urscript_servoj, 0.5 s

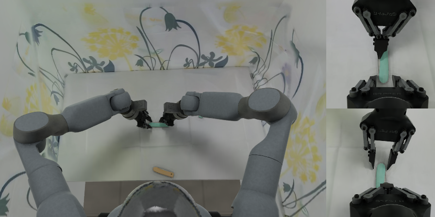R joints 26 70 -107 83 65 -11 -19, 494 -7 28, 11 44 -89, 99 2 13, 0. L joints -6 -54 75 -80 -39 26 40, 484 38 16, 1 -43 -90, -100 1 -2, 34. Camera 18 3 1237, 41 -2 -91, -1 -100 2
servoj([0.4623, 1.2223, -1.8717, 1.4501, 1.1431, -0.1968, -0.3280]) # right
rq_move(255) # right
servoj([-0.0999, -0.9393, 1.3170, -1.3948, -0.6821, 0.4555, 0.6899]) # left
rq_move(171) # left

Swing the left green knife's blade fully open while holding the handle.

servoj([0.4568, 1.2136, -1.8619, 1.4481, 1.1381, -0.2022, -0.3290]) # right
servoj([-0.1070, -0.9562, 1.3233, -1.3765, -0.7080, 0.4715, 0.6942]) # left
